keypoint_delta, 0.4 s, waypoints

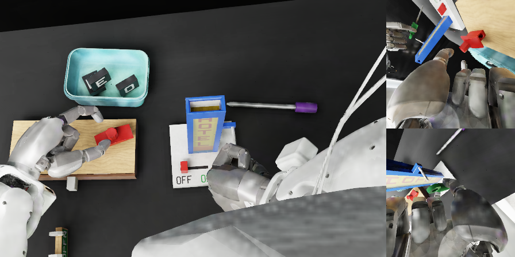R 78 716 172, 5 69 72, 99 -10 2, 15, tips -42 -84 194, -42 -110 196, -24 -79 96, -4 -83 91, 16 -88 80. L -169 758 240, 78 56 30, -35 -1 94, 35, tips -46 72 198, -45 116 198, -25 76 99, -5 79 94, 14 82 84. Camera 871, 0 95 31, 100 0 0

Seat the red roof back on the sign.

R500501511506499500495500500t500500500l500500500 L509518506499500502501500493i500500500
